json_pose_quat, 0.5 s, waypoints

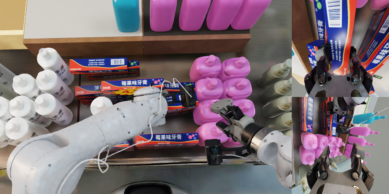R 394 -196 362, 58 48 -66, 65 21 73, 68. L 471 -54 177, 26 -22 -94, -96 -13 -24, 53. Camera 242 12 1127, 26 -1 -97, -3 -100 0
{"right": {"position": [0.394, -0.196, 0.362], "rotation": [0.126, 0.491, 0.767, 0.394], "gripper": 0.068}, "left": {"position": [0.471, -0.054, 0.177], "rotation": [0.006, -0.732, 0.659, -0.173], "gripper": 0.053}}

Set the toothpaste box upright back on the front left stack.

{"right": {"position": [0.410, -0.130, 0.352], "rotation": [0.162, 0.433, 0.818, 0.343]}, "left": {"position": [0.461, -0.036, 0.219], "rotation": [-0.239, -0.794, 0.552, -0.090], "gripper": 0.035}}
